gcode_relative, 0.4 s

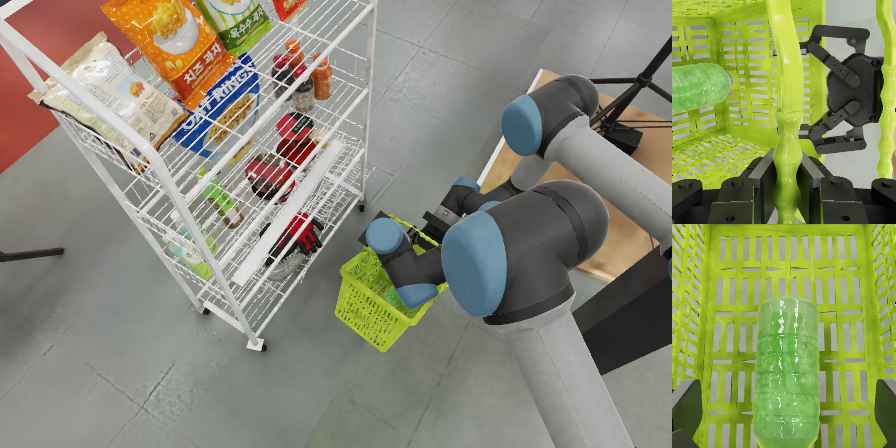R 565 -145 308, 11 85 -51, 99 -14 0, 85. L 580 -57 511, -8 -41 -91, -16 -89 42, 8. Camera 437 509 1620, 27 -43 -86, -85 -53 0

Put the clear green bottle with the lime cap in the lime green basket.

T1 G91 G1 X-12.8 Y-94.5 Z15.2 A0.0 B0.0 C0.0 S84.7
T2 G91 G1 X0.0 Y0.0 Z0.0 A0.0 B0.0 C0.0 S0.0
